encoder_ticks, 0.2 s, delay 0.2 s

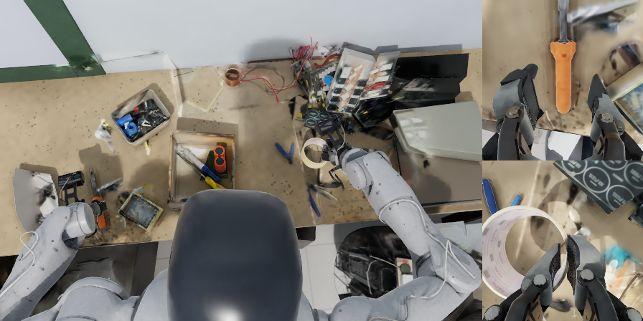R joints -32 -33 19 -86 -22 1 36, 526 -269 85, 53 29 -80, 48 -88 0, 6. L joints 119 -34 -98 -116 27 36 -47, 287 439 59, 35 14 -93, 36 -93 0, 48. Camera 68 -15 1306, 31 1 -95, 7 -100 1
1679,1670,2262,1068,1800,2062,2453,6,3401,1656,938,724,2350,2459,1511,48

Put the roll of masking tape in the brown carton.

1691,1619,2292,912,1757,2121,2567,0,3401,1656,938,724,2350,2459,1511,48
